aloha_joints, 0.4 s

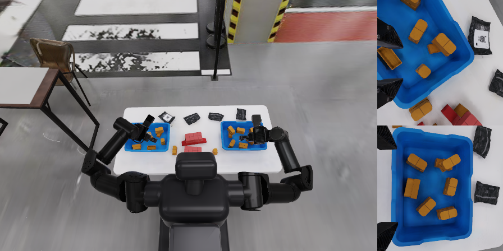R joints -16 -57 7 -103 -112 73 -56, 438 -373 203, 38 0 -93, 0 -100 0, 104. L joints -41 57 -41 -105 66 75 1, 471 277 165, 31 -20 -93, -56 -83 -1, 48. Camera -197 2 1437, 52 2 -86, 0 -100 -2
[-0.720, 0.991, -0.709, -1.837, 1.147, 1.316, 0.024, 0.46, -0.283, -0.997, 0.118, -1.793, -1.951, 1.280, -0.978, 1.00]

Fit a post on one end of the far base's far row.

[-0.928, 1.010, -1.074, -1.781, 0.699, 1.082, -0.518, 0.45, -0.283, -0.997, 0.118, -1.793, -1.951, 1.280, -0.978, 1.00]
